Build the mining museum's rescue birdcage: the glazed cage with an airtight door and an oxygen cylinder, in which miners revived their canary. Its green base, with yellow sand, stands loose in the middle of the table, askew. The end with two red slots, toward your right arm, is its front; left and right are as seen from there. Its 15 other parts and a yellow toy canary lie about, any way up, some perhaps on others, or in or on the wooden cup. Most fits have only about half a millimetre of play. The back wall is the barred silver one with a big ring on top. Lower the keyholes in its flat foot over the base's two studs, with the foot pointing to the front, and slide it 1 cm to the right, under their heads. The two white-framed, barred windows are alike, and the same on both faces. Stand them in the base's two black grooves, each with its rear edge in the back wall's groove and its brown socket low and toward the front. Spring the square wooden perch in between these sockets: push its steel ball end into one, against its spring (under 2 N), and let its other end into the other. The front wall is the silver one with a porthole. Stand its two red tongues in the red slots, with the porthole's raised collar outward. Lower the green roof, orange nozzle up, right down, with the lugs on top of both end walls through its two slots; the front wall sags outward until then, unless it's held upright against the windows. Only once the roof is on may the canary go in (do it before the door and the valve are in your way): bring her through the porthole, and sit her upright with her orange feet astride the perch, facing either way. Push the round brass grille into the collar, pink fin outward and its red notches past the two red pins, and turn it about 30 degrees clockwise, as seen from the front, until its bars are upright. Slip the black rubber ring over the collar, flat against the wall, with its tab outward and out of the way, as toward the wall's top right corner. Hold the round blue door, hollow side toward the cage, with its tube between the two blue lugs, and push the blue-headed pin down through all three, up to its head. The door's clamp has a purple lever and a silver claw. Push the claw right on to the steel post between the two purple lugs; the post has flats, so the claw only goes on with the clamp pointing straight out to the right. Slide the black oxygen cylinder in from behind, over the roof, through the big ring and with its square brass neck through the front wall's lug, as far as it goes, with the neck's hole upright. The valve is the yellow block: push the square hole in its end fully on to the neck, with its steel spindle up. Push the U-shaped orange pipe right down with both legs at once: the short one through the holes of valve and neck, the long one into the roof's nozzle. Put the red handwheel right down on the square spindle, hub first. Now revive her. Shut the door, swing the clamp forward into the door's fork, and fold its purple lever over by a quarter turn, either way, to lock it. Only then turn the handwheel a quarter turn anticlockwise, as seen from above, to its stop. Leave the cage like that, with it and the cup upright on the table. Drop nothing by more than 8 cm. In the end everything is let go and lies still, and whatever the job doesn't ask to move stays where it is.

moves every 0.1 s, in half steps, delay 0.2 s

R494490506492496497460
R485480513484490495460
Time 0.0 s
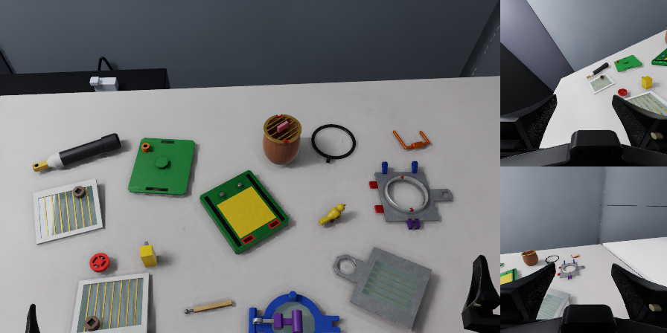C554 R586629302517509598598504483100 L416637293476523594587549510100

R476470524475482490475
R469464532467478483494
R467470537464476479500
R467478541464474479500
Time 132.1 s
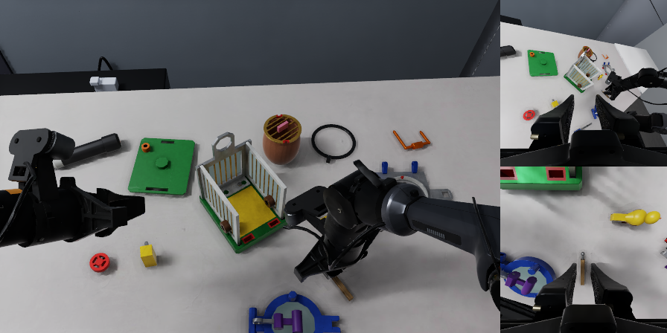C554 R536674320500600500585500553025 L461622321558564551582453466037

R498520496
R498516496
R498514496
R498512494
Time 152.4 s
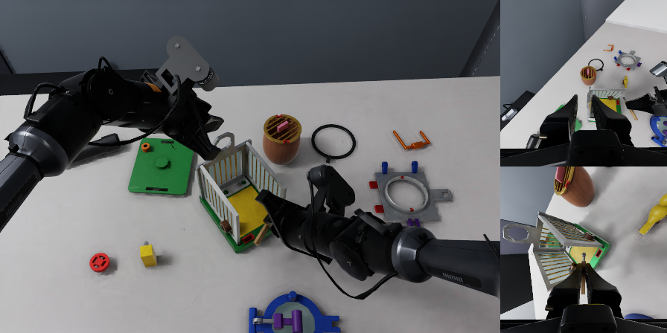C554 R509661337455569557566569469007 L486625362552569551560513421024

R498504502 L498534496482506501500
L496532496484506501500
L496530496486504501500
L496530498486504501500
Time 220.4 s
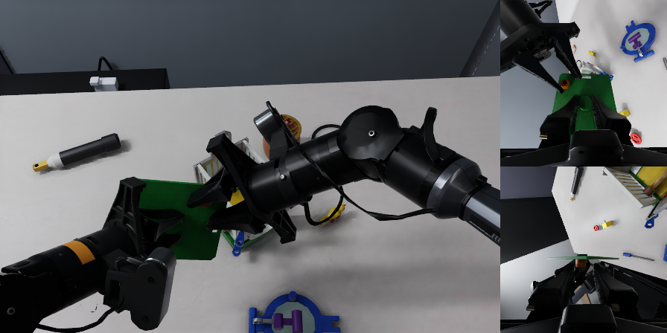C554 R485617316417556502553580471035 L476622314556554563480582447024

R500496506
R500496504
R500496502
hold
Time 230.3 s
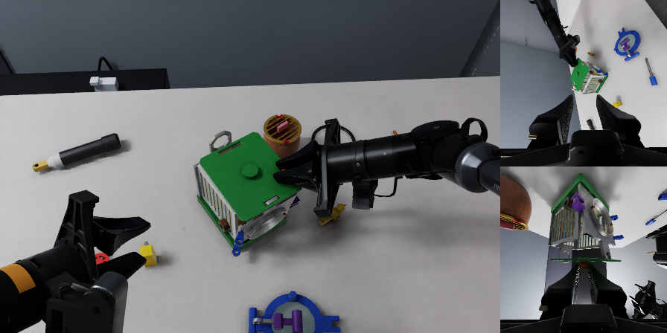C554 R511637345414547518480502402016 L468614304556554563480582447040

R502516500
R502516500
R502516500
R502516500
R502516500
R502516498
R502514498
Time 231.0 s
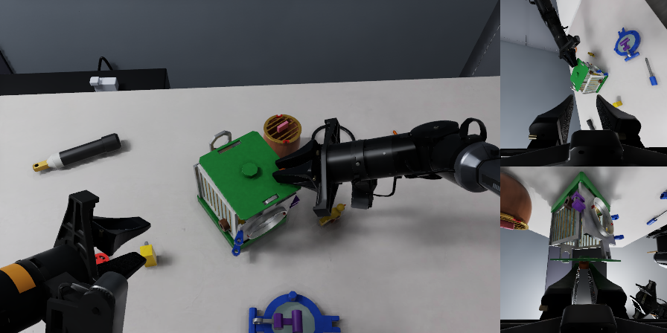C554 R511637345413546519480502402016 L468614304556554563480582447040

R500506498
hold
hold
hold
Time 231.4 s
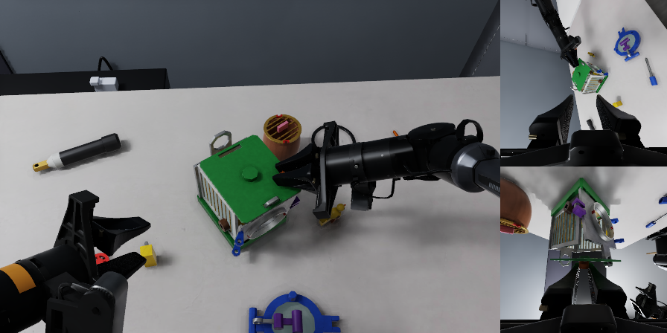C554 R511639345414548518481502402016 L468614304556554563480582447040

R500496498
R500496500
R500490500506500504490
R500486500511500509490
R498480504519500514490
R495472508527500518490
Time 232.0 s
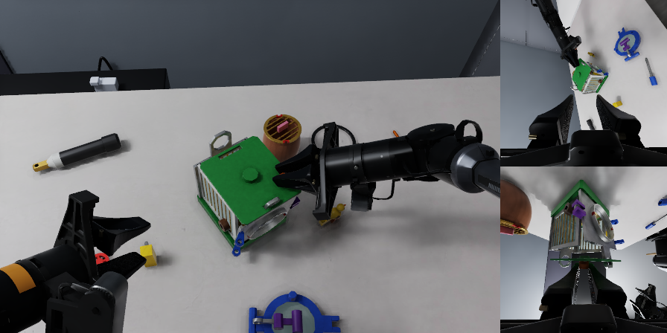C554 R511639345414548518481503402016 L468614304556554563480582447040

R491470513523500516490
R489468517517500515490
R486472519511500513490
R485474517507498511490
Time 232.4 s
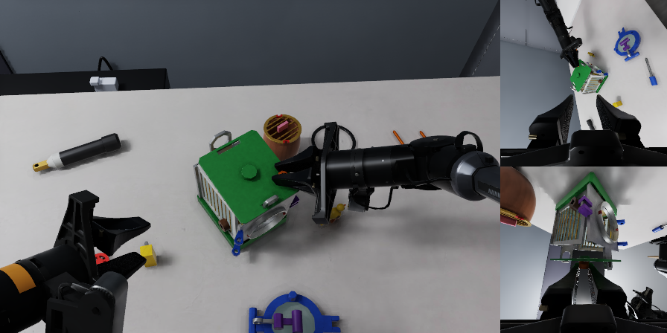C554 R511639346412541523481513403016 L468614304556554563480582447040

R484474519505498508490
R482476519503498508490
R485478517503500508490
R489478511501500508490
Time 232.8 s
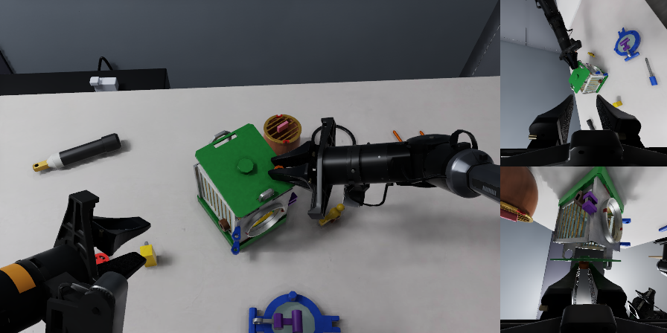C554 R509638348411539524481515403016 L468614304556554563480582447040

R491478507502500506490
R493478507502500506490
R493478507502500506490
R493478507502500506490
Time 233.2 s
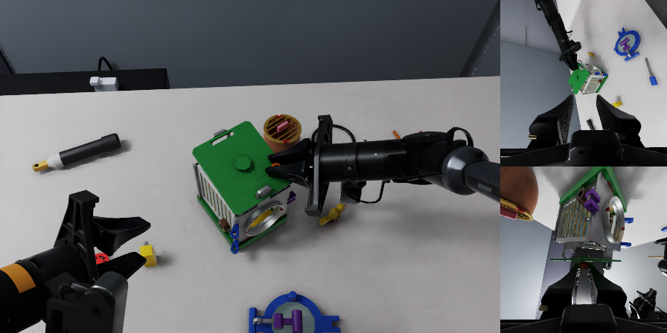C554 R508638349411539524481515403016 L468614304556554563480582447040

R494480506502500506490
R496482506502500506490
R498486504
R498492502
R500502496
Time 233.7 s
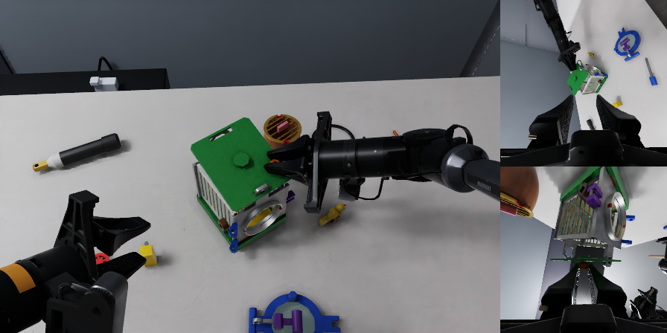C554 R508636350410537524481516403016 L468614304556554563480582447040

R500504494
R500504496
R502504496
R502506496
R502504496
R502504496
R500504498
hold
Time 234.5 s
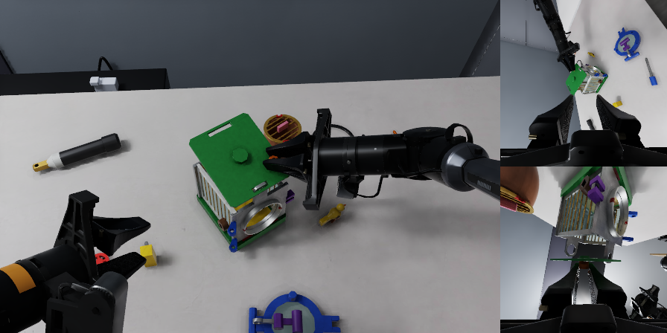C554 R507635350410536524480515403016 L468614304556554563480582447040

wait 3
R500502502498502498490
R500504502
R500504502496502496490
R500506502494500494490
R500504504493500493490
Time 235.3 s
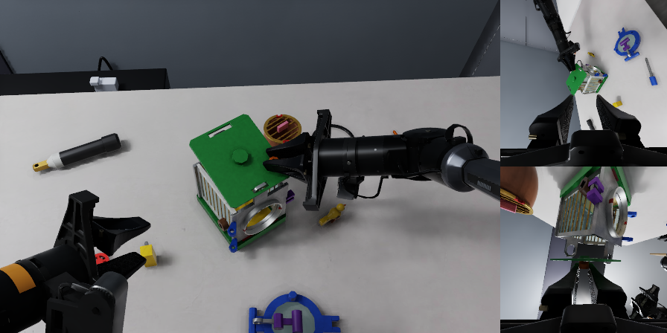C554 R507635350410536524480514403016 L468614304556554563480582447040

R498502506494500494490
R497500508496502494490
R495502510
R495502510
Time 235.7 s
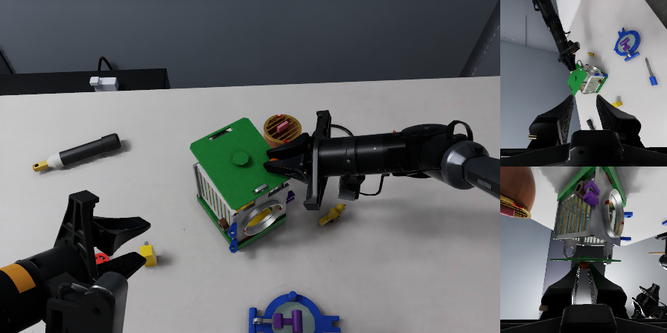C554 R508636350410539522481511402016 L468614304556554563480582447040

R495500510
R495502510
R495502510498500496490
R495502510496500494490
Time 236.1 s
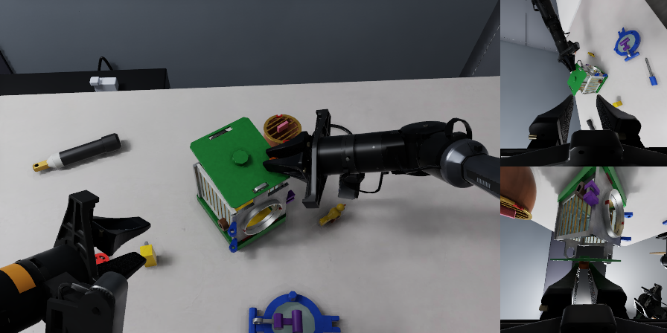C554 R507636350411540522480510402016 L468614304556554563480582447040

R497502508494500494490
R498502506491502491490
R500504504491502489490
R500508502489502489490
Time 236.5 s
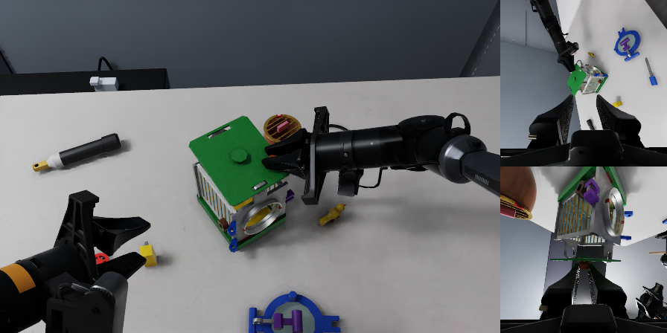C554 R507635351411541521481508402016 L468614304556554563480582447040

R502510502493502491490
R502512502494502494490
R502512502498502494490
R502508506
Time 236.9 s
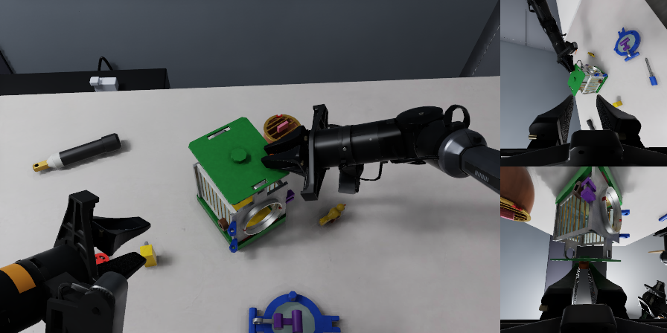C554 R507635351413545519481504402016 L468614304556554563480582447040

R500506506
R500504504
R500502504
hold
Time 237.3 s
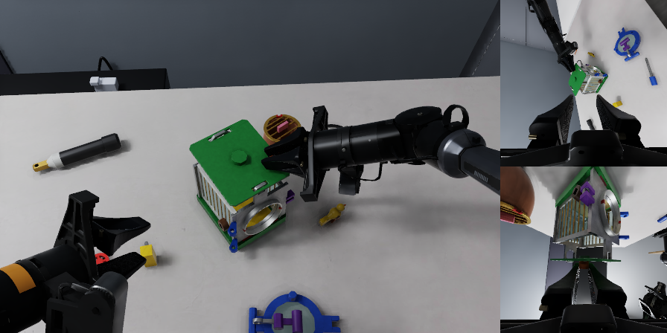C554 R507636351413546519480503402016 L468614304556554563480582447040

hold
hold
R500502502498500500490
R500508500496500498490
R500514498494500498490
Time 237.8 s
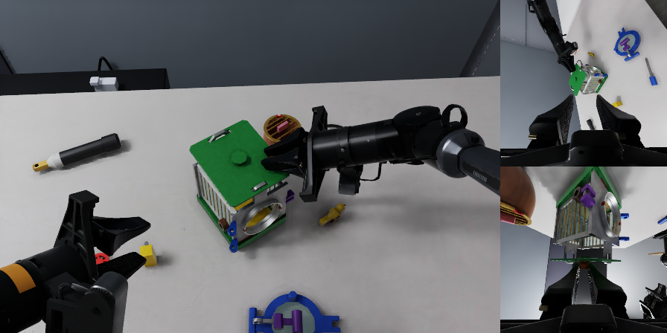C554 R507636351414547519481504402016 L468614304556554563480582447040

R500518498492502495490
R500516498494502496490
R500516498
R500516498
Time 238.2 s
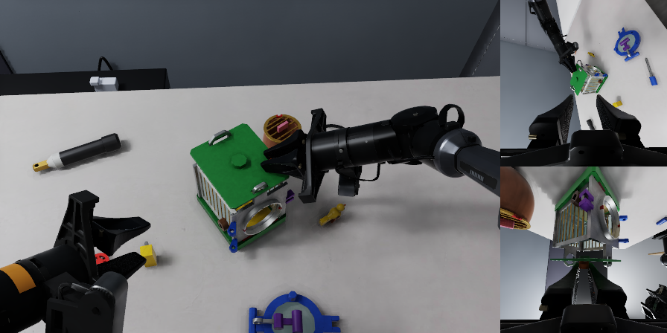C554 R507638351414549518481502402016 L468614304556554563480582447040

R500516498
R502518498
R502520498
R500516500
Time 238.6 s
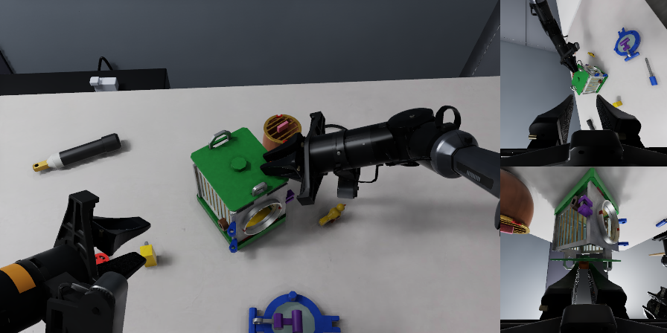C554 R507640351415550518480501402016 L468614304556554563480582447040

R500518498
R500518498
R500518498
R500518498
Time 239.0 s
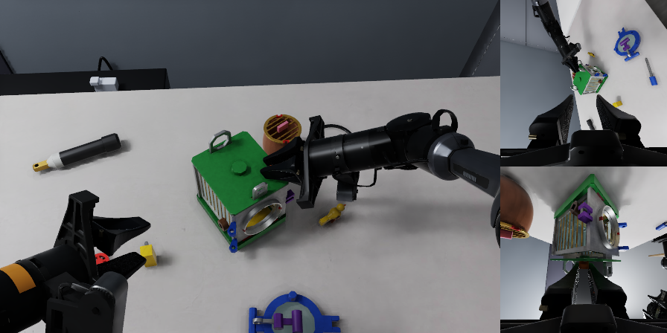C554 R507643351416551517480501402016 L468614304556554563480582447040

R500514500
R500512498
R502510498
R502508498
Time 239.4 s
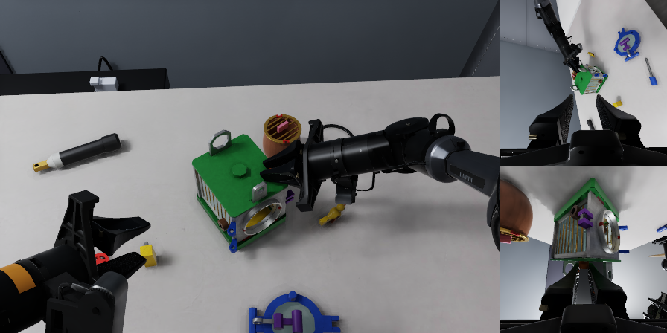C554 R507645351415550518480501402016 L468614304556554563480582447040

R502508498
R502508498
R502508498
R502508498
R502508498
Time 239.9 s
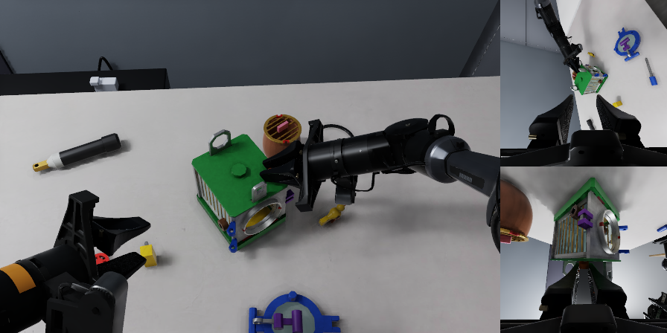C554 R506645351415550518480501402016 L468614304556554563480582447040

R502508498
R502508498
R500506498
R500506498
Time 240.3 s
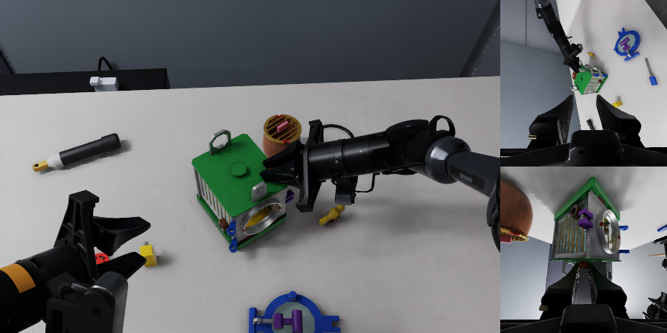C554 R507645351415549518480502402016 L468614304556554563480582447040

R500506498
R500506498
R500506498
R500506498
R500506498496500500520
R500504498496500500520
R500504498498500500515
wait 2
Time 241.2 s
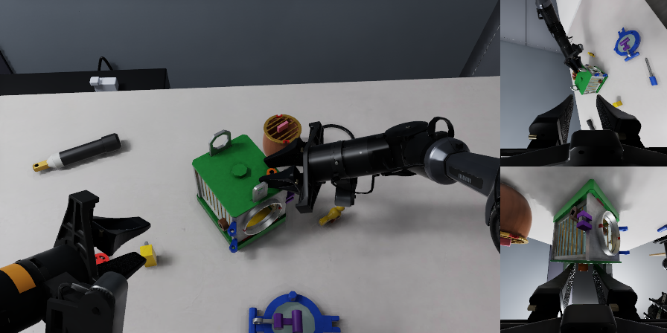C554 R507646351415549518480500402034 L468614304556554563480582447040

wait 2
R510490499
R518482497
R539472495
R557460492504500498500
R555468490507492489500
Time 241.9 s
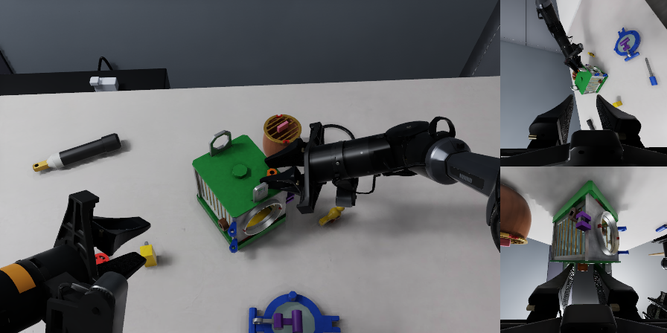C554 R508645351415550517480500402035 L468614304556554563480582447040

R543476491510486481500
R529488492510478473500
R522492496513476469500
R522496496513474465500
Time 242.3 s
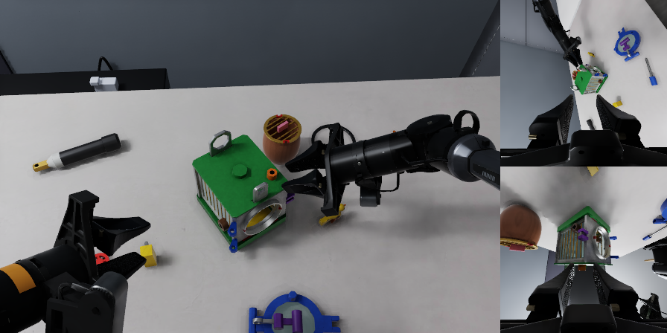C554 R516646349419556515483500402035 L468614304556554563480582447040

R521502494513474465500
R519506493511474463500
R518510495509474463500
R518512495509474463500
